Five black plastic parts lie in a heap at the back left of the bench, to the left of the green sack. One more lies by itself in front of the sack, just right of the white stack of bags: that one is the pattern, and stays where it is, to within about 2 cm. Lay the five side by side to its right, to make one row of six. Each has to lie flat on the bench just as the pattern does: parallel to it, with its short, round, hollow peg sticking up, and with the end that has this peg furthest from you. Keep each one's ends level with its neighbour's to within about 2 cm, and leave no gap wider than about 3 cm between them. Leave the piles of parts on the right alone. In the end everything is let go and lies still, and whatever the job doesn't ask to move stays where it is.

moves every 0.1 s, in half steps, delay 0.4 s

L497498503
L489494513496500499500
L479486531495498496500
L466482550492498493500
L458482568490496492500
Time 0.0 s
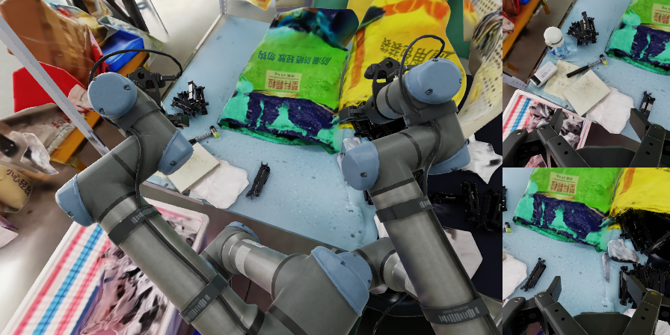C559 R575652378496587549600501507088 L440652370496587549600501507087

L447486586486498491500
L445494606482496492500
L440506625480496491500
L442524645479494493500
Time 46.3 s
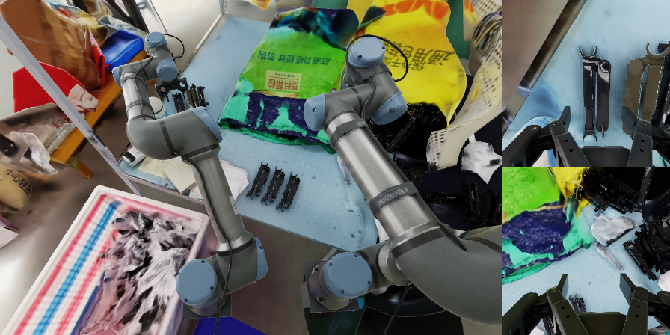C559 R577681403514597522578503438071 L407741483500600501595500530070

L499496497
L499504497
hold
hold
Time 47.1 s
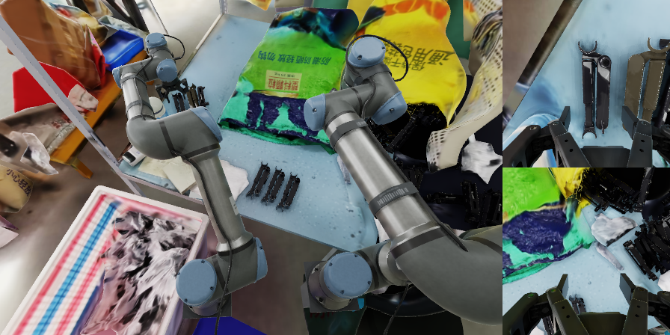C559 R577681403514597522578503438071 L408741482501600500595500530070

L507538498
L506528500
L504530499
L504532499
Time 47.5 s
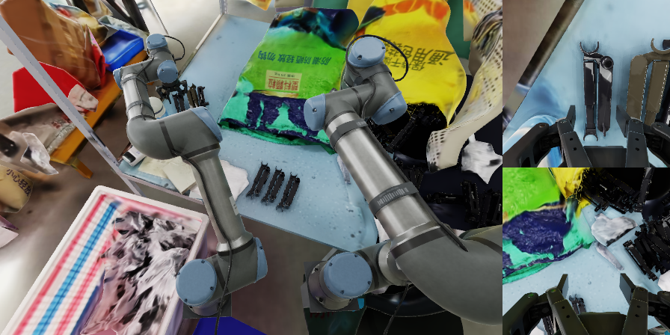C559 R577681403514597522578503438071 L407743482499600500595500530056

L503530499
L502524501
L503522499
L503522499
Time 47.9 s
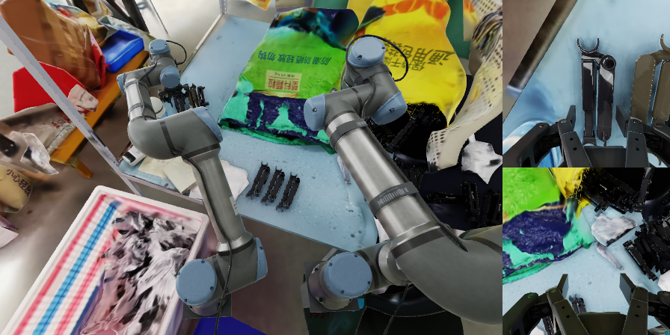C559 R577681403514597522578503438071 L408748482499600501595501531056

L503514499499500502460
L502508501499500502460
L503504499498500499460
L504504499499500497460
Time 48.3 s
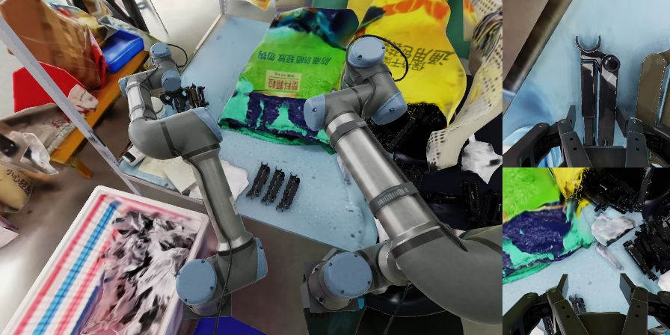C559 R577681403514597522578503438071 L408752482499600500595501531056

L504504499499500497460
L502504501500500500460
L500504500
L500504500
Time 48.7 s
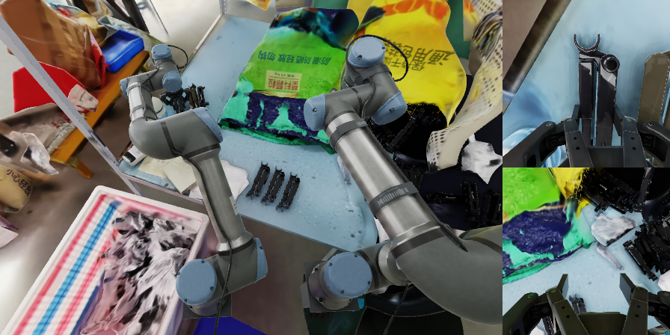C559 R577681403514597522578503438071 L408753482499600500595501531046

L501504498
L503504499
L503492499
L503480499
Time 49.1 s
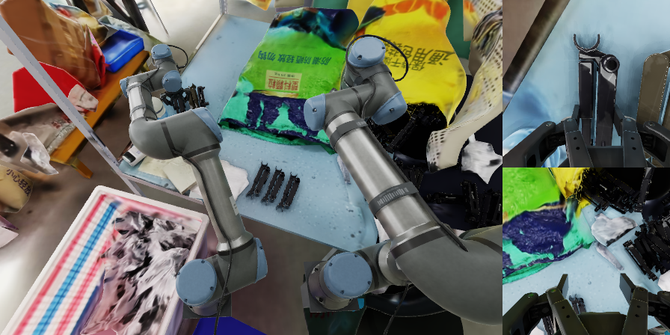C559 R577681403514597522578503438071 L408753482499600500595501531046

L501468498
L499460502
L499470502
L499472502
L500468500
L502460501
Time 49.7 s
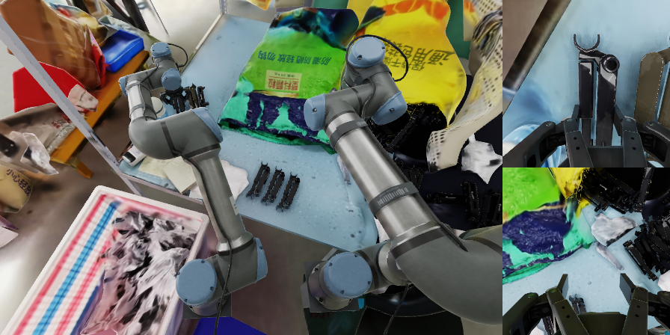C559 R577681403514597522578503438071 L408750482499600500595501531046

L500460500
L499472502
L499482502
L499492502
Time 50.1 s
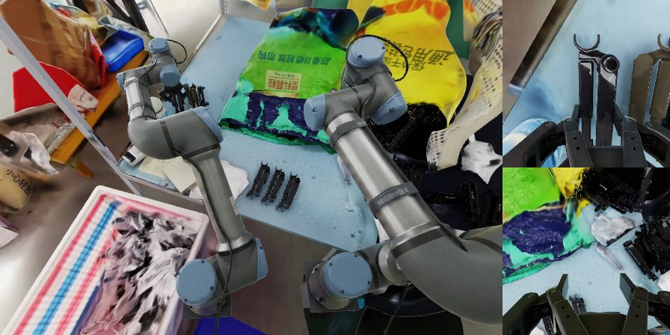C559 R577681403514597522578503438071 L408745482499600500595501531046

L502496501
L502496501
L500496500
L500496500
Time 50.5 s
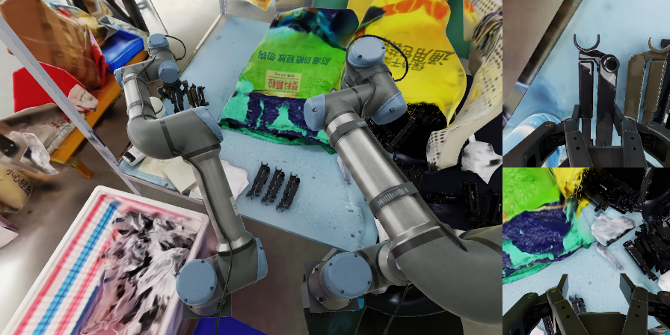C559 R577681403514597522578503438071 L408741482499600500595501531045

L500496500
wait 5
R521490495500502500500
R560472485500508500500
R577464478500510500500
R551474486501508503500
R516490495
hold
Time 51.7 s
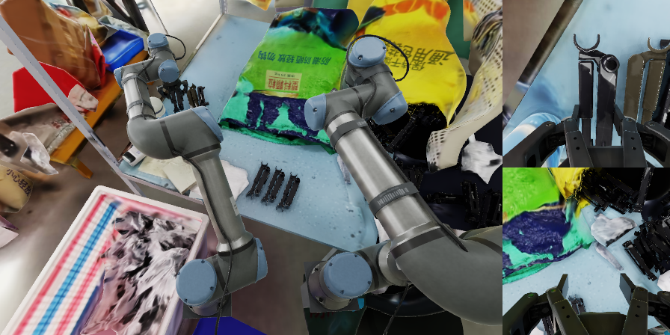C559 R579680402514597521578502437071 L408741482499600500595501531045

hold
hold
hold
L525490500
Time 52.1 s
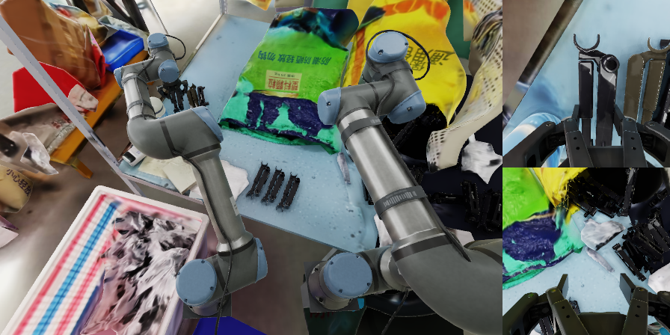C559 R587676400514597521575503434071 L408741482499600500595501531045

L594464496500508500490
L690430483499516502490
L780400455499526502490
L701430461499518502490
L729422431500522500490
L769412389500528500490
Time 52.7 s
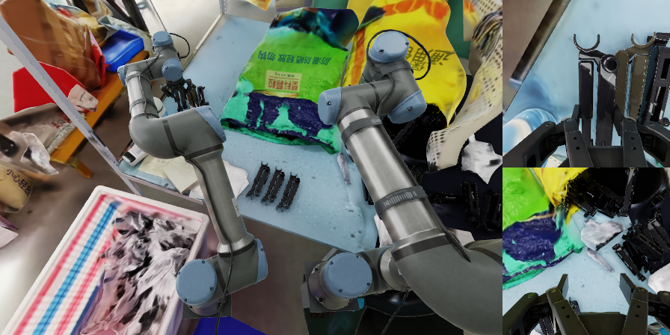C559 R587676400514597521575503434071 L418737481499600500596501528045

L741422397500524500490
L726426371499524502490
L726432335499526502490
L701440347499524502490
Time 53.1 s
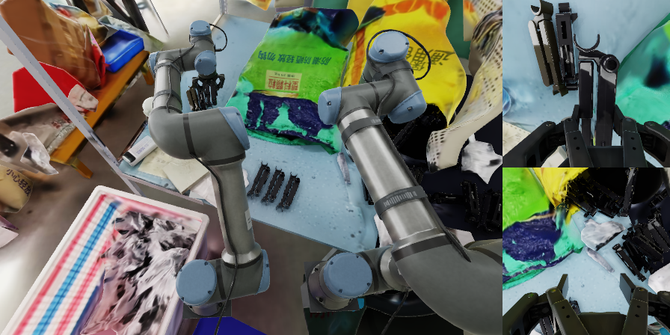C559 R587676400514597521575504434071 L460722472498600500599502515045

L660452350500522500490
L638462344499520502490
L656458310499524502490
L589474376502514501490
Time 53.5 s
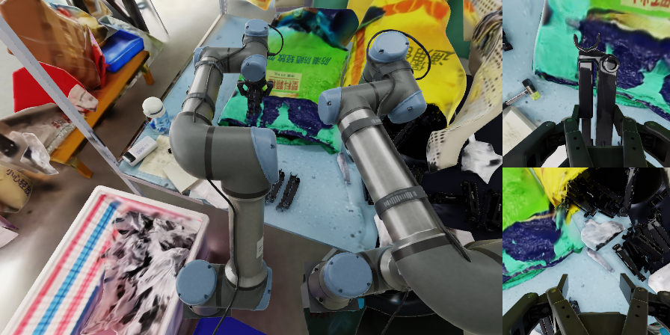C559 R587676400514597521575504434071 L506708445497600500600503497045

L538492445500508500490
L509498486
hold
hold
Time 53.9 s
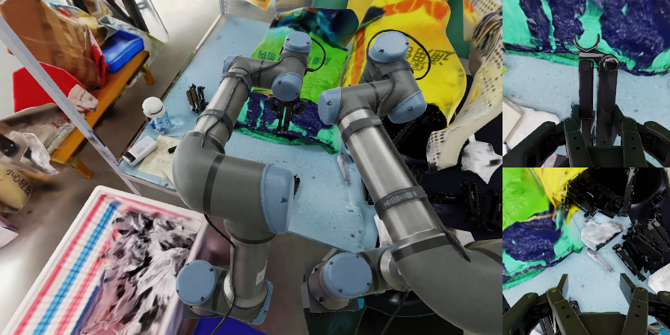C559 R587676400514597521575504434071 L531700417496600501599504485045

hold
hold
L509514492
L526544467500504500490
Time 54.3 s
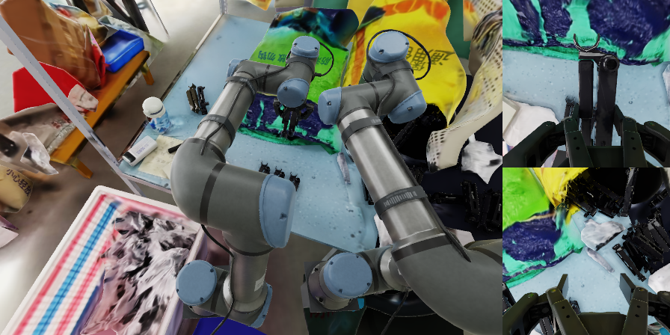C559 R587676400514597521575504434071 L534699413496600501598504482045

L551586426500510500490
L565622385500516500490
L568642352500518500490
L559648328500520500490
L543640318500520500490
L526622327502518501490
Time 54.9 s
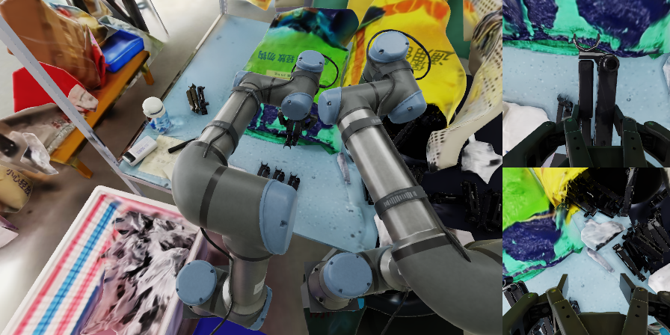C559 R587676400514597521575504434071 L539709404496600501598504478045

L511594358502514501490
L503558406502508501490
L500524458
L499506489
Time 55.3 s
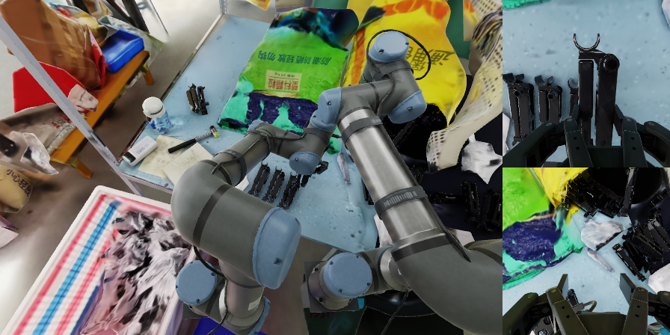C559 R587676400514597521575504434071 L549735374496600501594504467045

hold
hold
hold
L499512497
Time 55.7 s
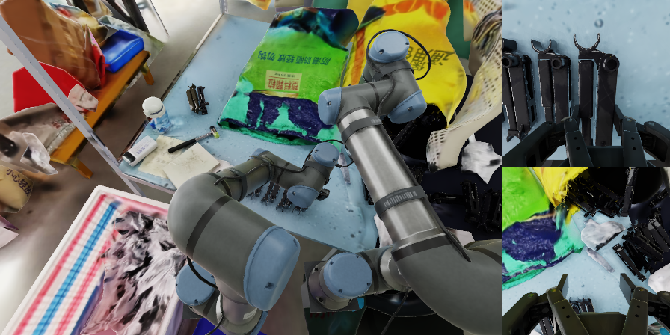C559 R587676400514597521575504434071 L550745358496600502592504462045

L501524498499500497490
L501530496497498497490
L501524498
L498518499
L500516500
L500516500
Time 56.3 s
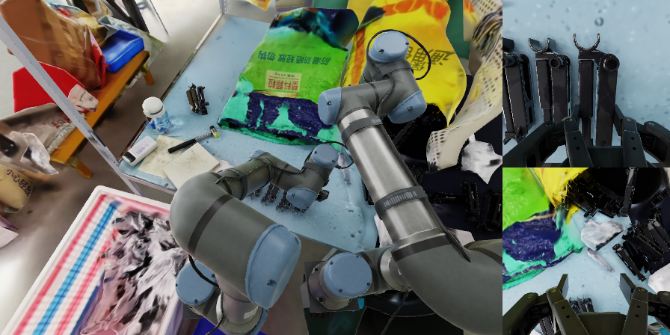C559 R587676400514597521575504434071 L550748358497600502592504462045

L500510500500500500514
L500504500500500500508
L500500500500500500508
hold
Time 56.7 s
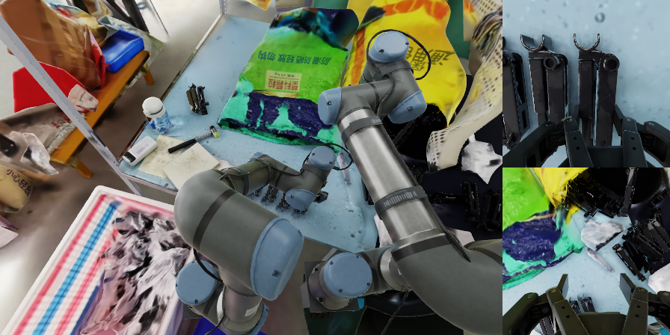C559 R587676400514597521575504434071 L550751358498600501593503463045

L500488500
L500476500
L500466500
L500466500
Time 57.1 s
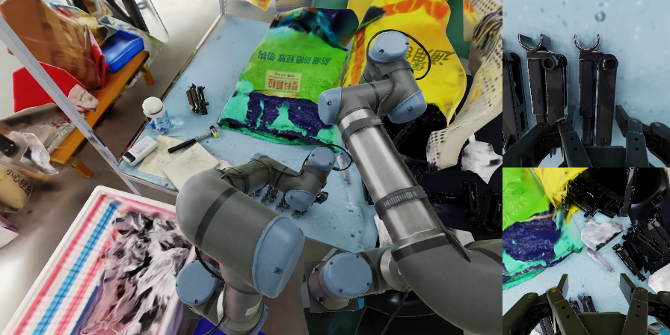C559 R587676400514597521575504434071 L550752358498600501593503463054

L500468500
L501468503500500500516
L501468503500500500516
L501478503500500500516
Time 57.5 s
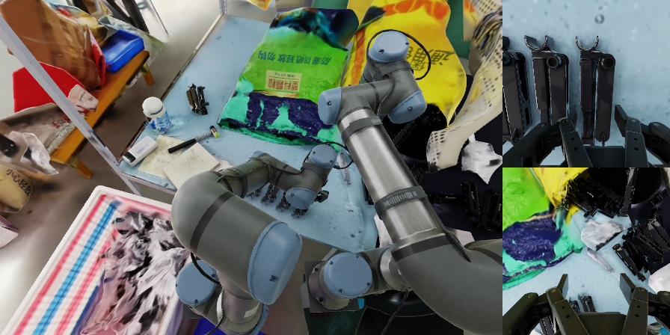C559 R587676400514597521575504434071 L550748358497600501593503463053

L500488500
hold
hold
hold
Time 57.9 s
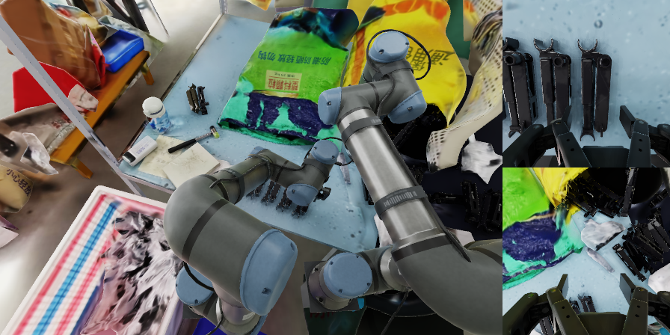C559 R587676400514597521575504434071 L550742358497600501593503463068

hold
L501498511
L502492539499496497500
L501484578498492495500
L496474621494486492500
L486468658495484490500
L470462691494480487500
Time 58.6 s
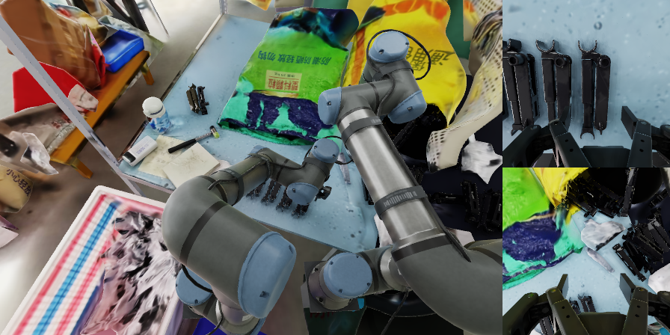C559 R587676400514597521575504434071 L550741359498600501593503463069

L448460713494478485500
L423458730495476484500
L394458734497474484500
L369458732498474482500
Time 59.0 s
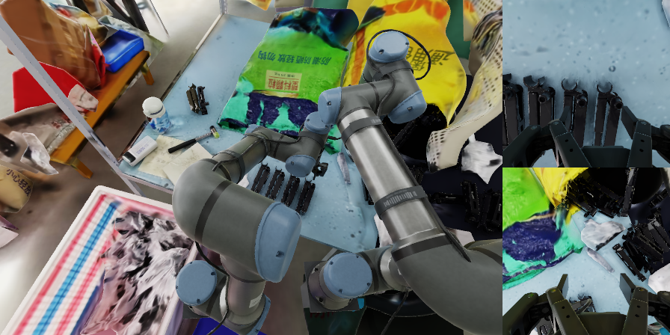C559 R587676400514597521575504434071 L549736382503600499596497471069

L346460720500474483500
L329462701500474481500
L321466677501476484500
L321472650503478486500
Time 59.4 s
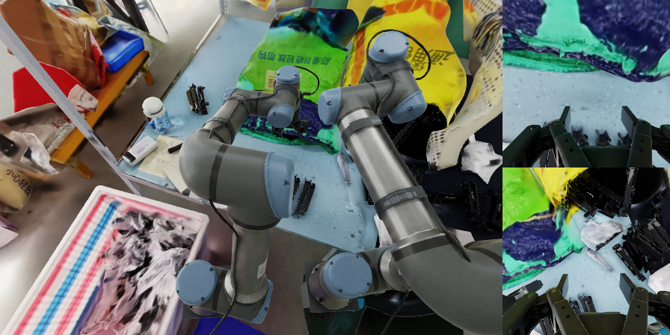C559 R587676400514597521575504434071 L534728423513599498598487486069

L334478621504480489500
L354484592504484489500
L387488565501488490500
L428496539502492494500
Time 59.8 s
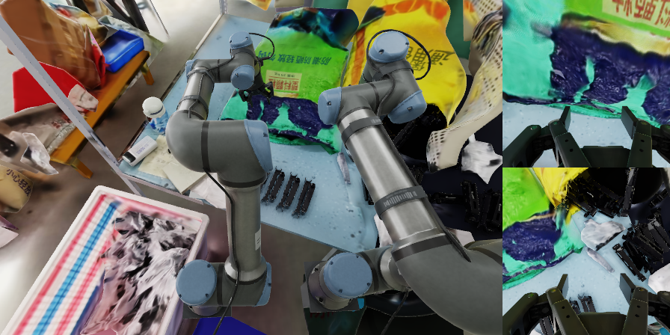C559 R587676400514597521575504434071 L504720459524597501597476501069

L469500517
L492504504
hold
hold
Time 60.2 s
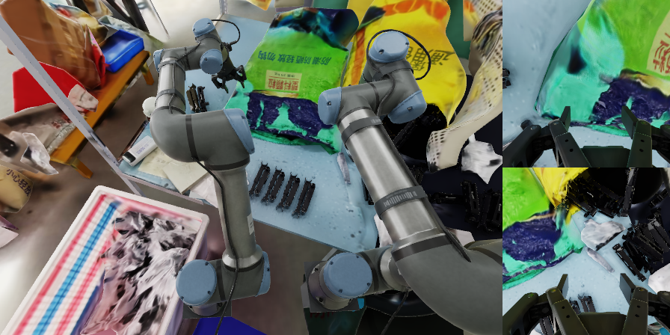C559 R587676400514597521575504434071 L480717474529595506595470509069

hold
L466512518499496497500
L384538562503488492500
L276570603507478486500
L323556579508482488500
L295566567508480488500
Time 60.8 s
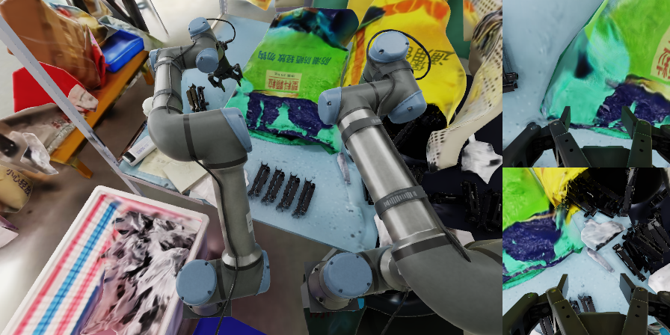C559 R587676400514597521575504434071 L476717476530595507595469511069

L292570551510478489500
L314560544510482491500
L393538516506490496500
L465514505
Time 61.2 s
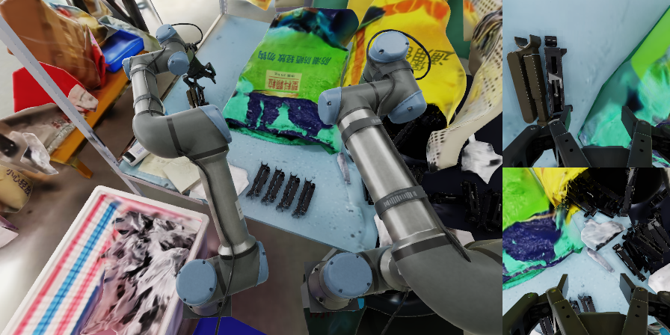C559 R587676400514597521575504434071 L447726490535593513591463519069

L472510503
hold
hold
hold
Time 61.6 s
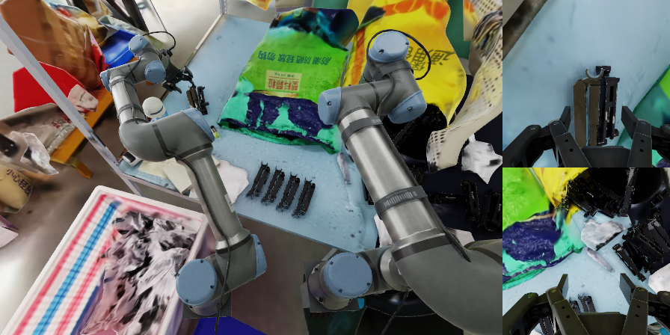C559 R587676400514597521575504434071 L418735496538590522587457526069

hold
L505510504499502497500
L510520508498502495500
L514530509496504494500
L516532508494504494500
L514532509494506494500
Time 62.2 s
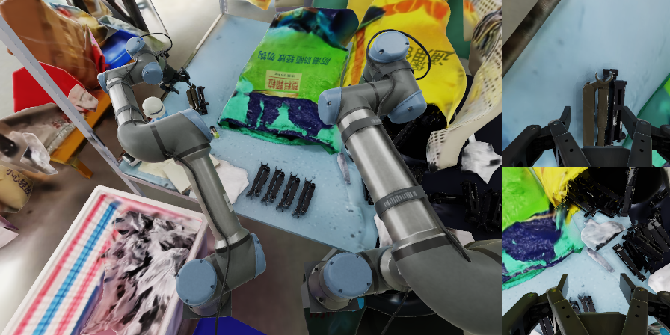C559 R587676400514597521575504434071 L417736496538590522586457527069

L510524508496504494500
L511524506
L513524505
L511520504
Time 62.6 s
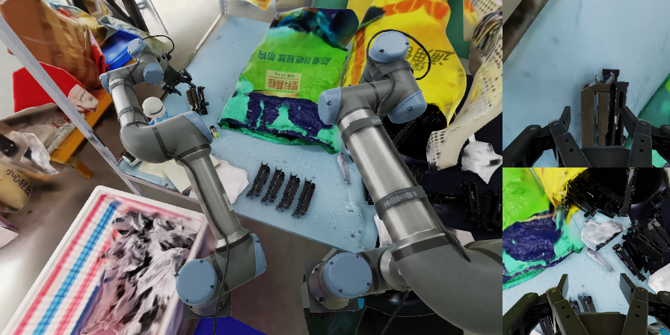C559 R587676400514597521575504434071 L419740498541589519585455526069

L508518501
L506516500
L508518503
L509516505
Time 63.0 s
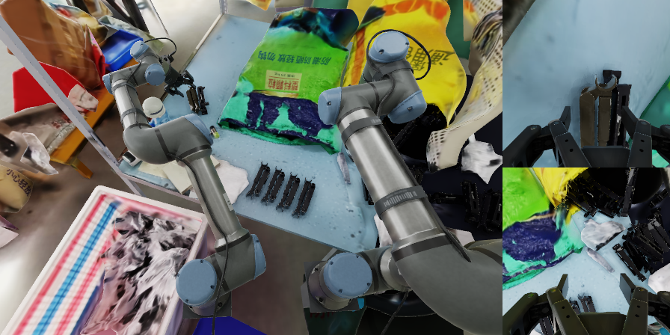C559 R587676400514597521575504434071 L420744499543589517585454525069

L508514503500500500460
L504508501500500500460
L503504499500500500460
L500498500500500500460
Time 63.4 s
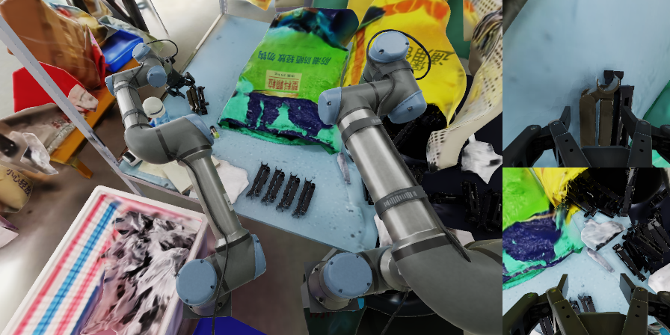C559 R587676400514597521575504434071 L421746499543589517585454525069

L500500500500500500460
L500498500500500500460
L500500500500500500460
hold
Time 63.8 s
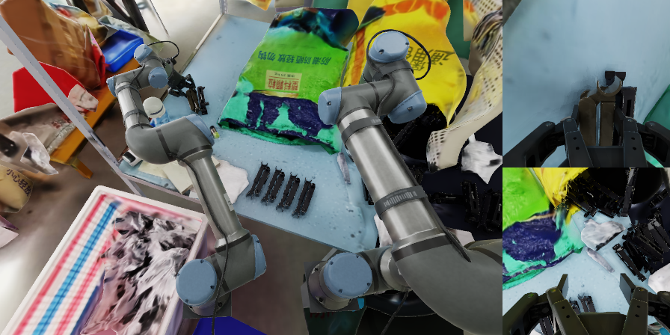C559 R587676400514597521575504434071 L422748499543589517585454525047

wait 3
L500488500
L500476500
L500466500
L499462502
L500464500
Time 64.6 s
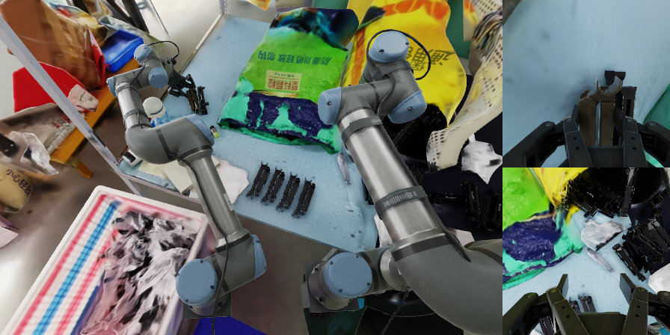C559 R587676400514597521575504434071 L422748499543588517585454525047

L500466500
L500478500
L499488502
L500496500
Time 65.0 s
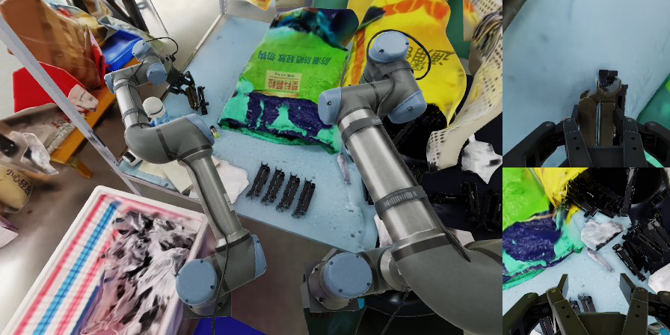C559 R587676400514597521575504434071 L422743499543588517585454525047

hold
hold
hold
hold
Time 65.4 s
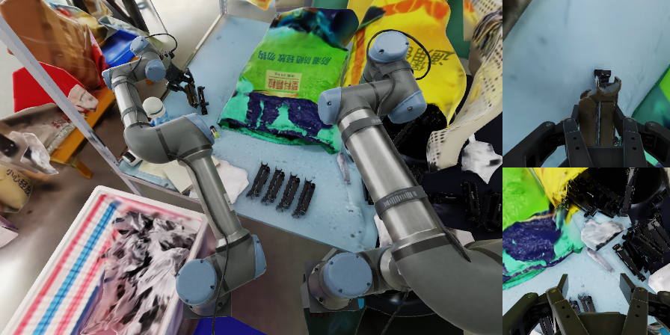C559 R587676400514597521575504434071 L422739500543588517585454525047

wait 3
L504500495498500499490
L513498475494500494490
L527494446486502487490
L544486414476502477490
L556476386470502471490
L573464360464502462490
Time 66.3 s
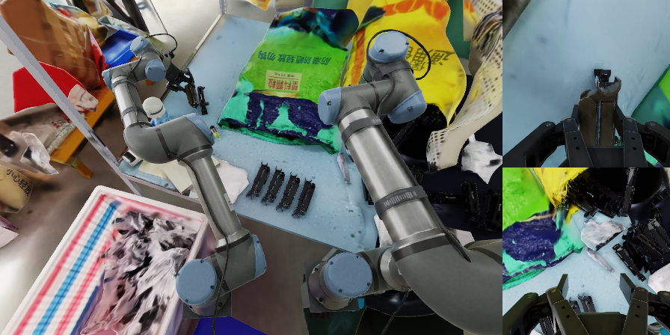C559 R587676400514597521575504434071 L423739499544588517585453526047

L587448340462500457490
L598432324457498453490
L607418313456494451490
L612402308454492448490
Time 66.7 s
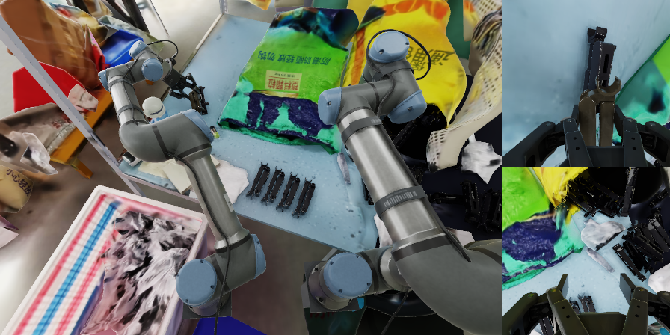C559 R587676400514597521575504434071 L431736482556582503578446532047

L617390308453488446490
L619382315453484446490
L615380326452482448490
L610380341456480451490
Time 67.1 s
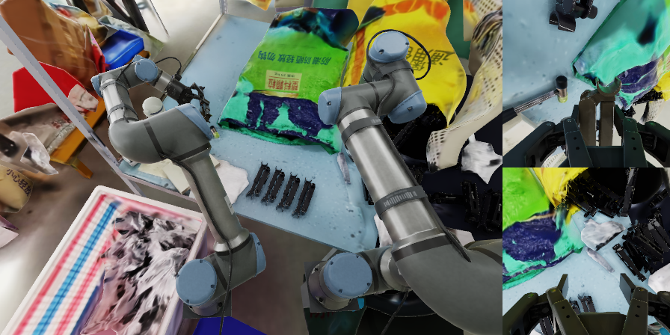C559 R587676400514597521575504434071 L449724450578560484559436550047

L600386357456480455490
L592396375459478460490
L579410394463480466490
L568424413468482470490
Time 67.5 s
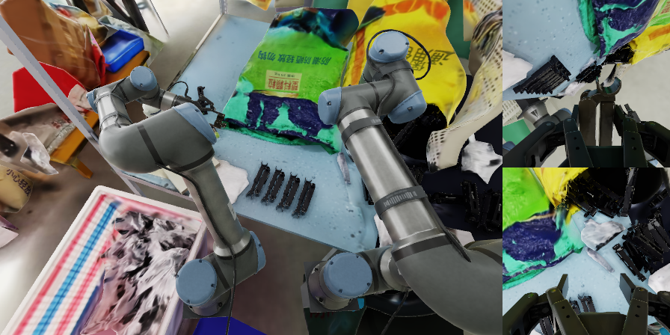C559 R587676400514597521575504434071 L471703417595525480531439573047

L553442432474486476490
L538458452479488482490
L522476472487492489490
L508490490495496496490
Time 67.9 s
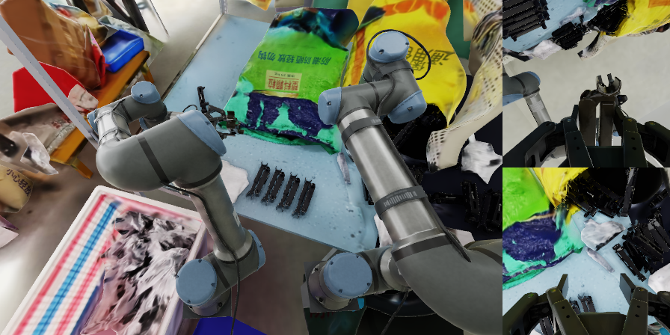C559 R587676400514597521575504434071 L487684395599497490508455589047

hold
hold
hold
hold
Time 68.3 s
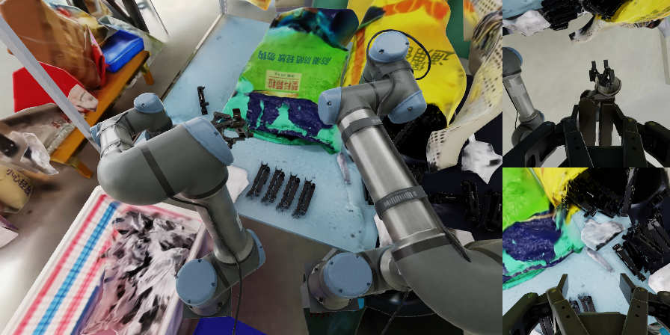C559 R587676400514597521575504434071 L494677386599486498497466594047

R493502502501502503500
R474508508503506510500
R443514518507512522500
R411520526512516534500
R384522530514522545500
R364520527513524555500
